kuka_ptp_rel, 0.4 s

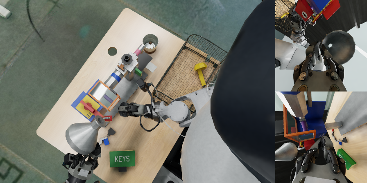R joints -92 -75 39 -92 9 1 -26, 343 42 186, 85 40 -33, -30 -14 -94, 0. L joints 72 -34 -49 -78 -75 13 -73, 334 198 328, 15 -99 -1, 75 11 65, 3. Camera 220 101 1107, 11 -17 -98, -84 -54 0

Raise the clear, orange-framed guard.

L: PTP_REL {A1 -1.10, A2 0.80, A3 2.56, A4 0.19, A5 -2.04, A6 -1.10, A7 0.18}
L: GRIP(0.0)
